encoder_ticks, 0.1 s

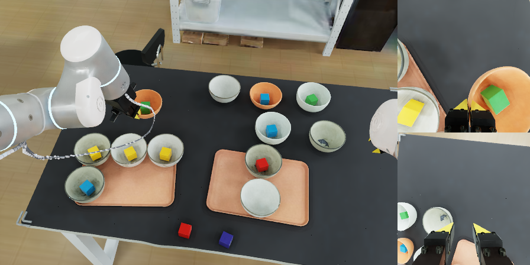R joints 70 -40 -80 112 3 44 69, 648 -433 177, 25 6 -97, -93 -25 -26, 25. L joints -29 -51 47 88 0 53 -64, 723 270 99, 26 -10 -96, 90 -33 28, 5. Camera 89 -15 940, 57 7 -82, 13 -99 0
2849,1589,1138,3317,2080,2549,2828,25,1720,1463,2586,3051,2049,2657,1323,5

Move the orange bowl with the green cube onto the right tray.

2849,1589,1138,3317,2080,2549,2828,25,1658,1484,2597,3100,2067,2660,1290,0
